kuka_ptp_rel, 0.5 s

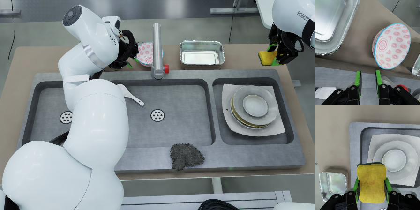R joints -11 -8 10 -117 2 109 85, 515 -406 233, 0 -1 -100, -100 -8 0, 44. L joints 93 -52 -100 -107 -85 116 -7, 617 67 90, 23 -41 -88, 44 -77 47, 26. Camera -4 4 878, 48 -3 -88, -4 -100 2

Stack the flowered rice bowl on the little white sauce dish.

R: GRIP(4.7)
L: PTP_REL {A1 4.81, A2 -2.42, A3 -2.20, A4 5.56, A5 0.28, A6 -1.17, A7 -1.90}
L: GRIP(26.0)
